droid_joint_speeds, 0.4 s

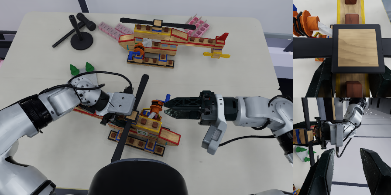R joints -80 -91 69 -6 12 -64 6, 220 -52 302, 5 99 -13, 3 12 99, 33. L joints -107 70 -100 -10 -64 9 -58, 238 38 162, -20 -65 -73, -96 29 0, 31. Camera 63 -5 700, 42 1 -91, 1 -100 0

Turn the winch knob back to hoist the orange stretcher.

[0.00, 0.00, 0.00, 0.00, 0.00, 0.00, 0.00, 0.58, 0.05, -0.02, -0.03, 0.01, 0.03, -0.02, 0.04, 1.00]
